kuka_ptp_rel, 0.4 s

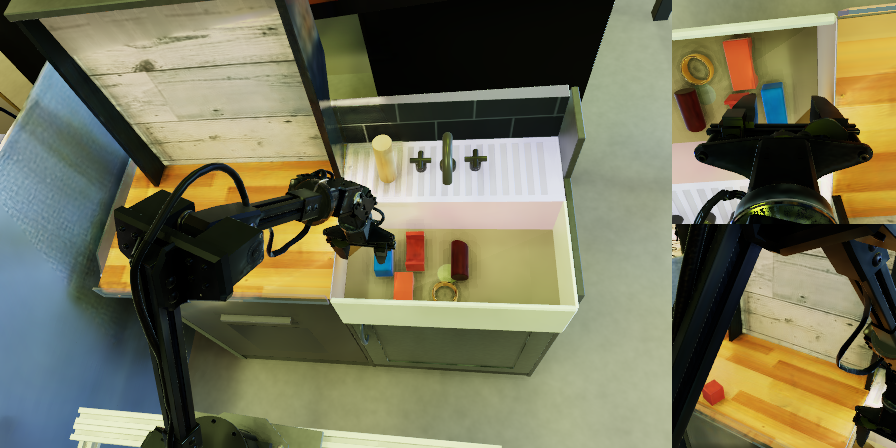R joints -19 31 19 3 39 -19, 310 -112 26, 0 0 -100, 5 100 0, 47. Camera 11 -251 700, 44 24 -87, 15 -97 -19

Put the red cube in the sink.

PTP_REL {A1 9.27, A2 -5.46, A3 6.07, A4 0.20, A5 -0.82, A6 11.18}
GRIP(56.0)
